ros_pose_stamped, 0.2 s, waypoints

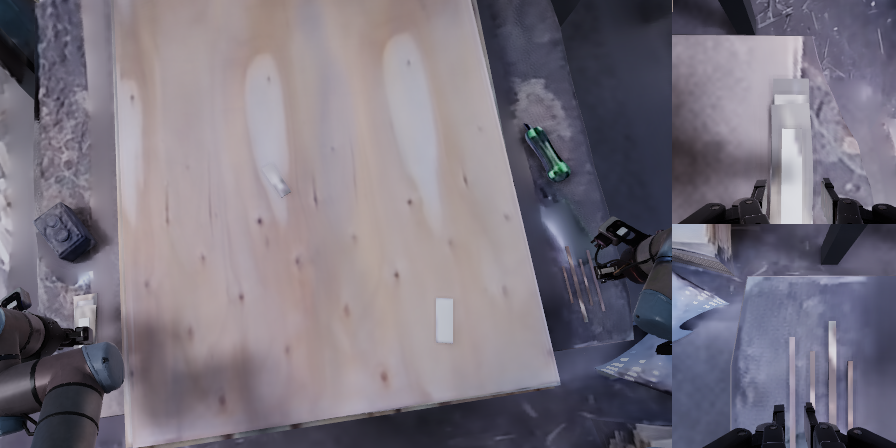R 502 -570 57, 0 0 -100, 0 100 0, 18. L 519 533 59, 0 0 -100, 0 100 0, 47. Camera 392 17 1141, 26 -4 -96, -14 -99 0
right_pose: {position: {x: 0.5015, y: -0.5703, z: 0.0570}, orientation: {x: -0.001, y: -1.000, z: -0.002, w: 0.002}}
right_gripper: {position: 0.0181}
left_pose: {position: {x: 0.5189, y: 0.5334, z: 0.0595}, orientation: {x: 0.000, y: -1.000, z: 0.001, w: 0.002}}
left_gripper: {position: 0.0470}

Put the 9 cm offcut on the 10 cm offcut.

right_pose: {position: {x: 0.5013, y: -0.5696, z: 0.1484}, orientation: {x: -0.001, y: -1.000, z: -0.001, w: 0.001}}
right_gripper: {position: 0.0179}
left_pose: {position: {x: 0.5148, y: 0.4936, z: 0.1493}, orientation: {x: -0.005, y: -1.000, z: 0.001, w: 0.001}}
left_gripper: {position: 0.0471}
